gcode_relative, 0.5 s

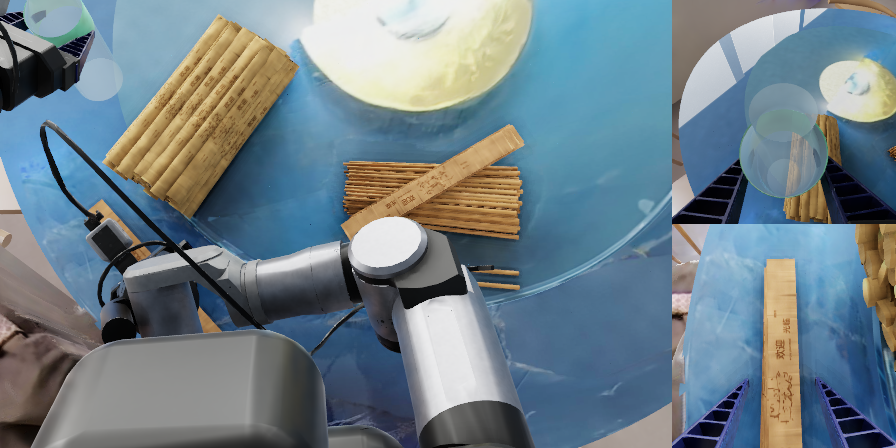R 326 143 -10, 40 31 -86, 62 -79 0, 66. L 547 159 300, 71 -42 -56, -50 -86 0, 61. Camera 96 -105 1084, 24 -2 -97, -9 -100 0

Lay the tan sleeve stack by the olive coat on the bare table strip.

T1 G91 G1 X-0.6 Y0.5 Z-7.7 A0.0 B0.0 C0.0 S65.9
T2 G91 G1 X0.0 Y0.0 Z0.0 A0.0 B0.0 C0.0 S45.0
